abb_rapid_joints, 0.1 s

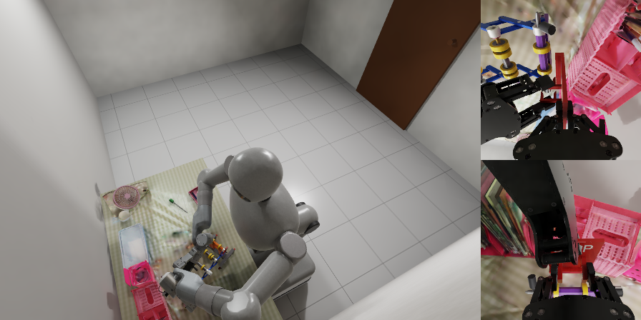R joints 34 26 -74 -101 60 21 -45, 471 46 225, 78 38 -50, 45 -90 0, 37. L joints -102 19 126 -77 91 -45 19, 497 60 251, 13 -24 -96, 90 44 0, 5. Camera 327 463 1615, -26 -56 -79, -90 43 0
T_ROB_R: MoveAbsJ [34.5,25.6,-73.8,-100.9,60.4,20.5,-45.5], vmax, fine, tool0;
T_ROB_R: g_MoveTo 37.4;
T_ROB_L: MoveAbsJ [-102.2,19.1,126.5,-76.7,91.0,-44.7,19.4], vmax, fine, tool0;
T_ROB_L: g_MoveTo 4.5;

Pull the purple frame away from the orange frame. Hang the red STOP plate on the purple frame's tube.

T_ROB_R: g_MoveTo 50.8;
T_ROB_L: MoveAbsJ [-102.2,19.2,126.5,-76.8,91.0,-44.4,19.4], vmax, fine, tool0;
T_ROB_L: g_MoveTo 0.0;
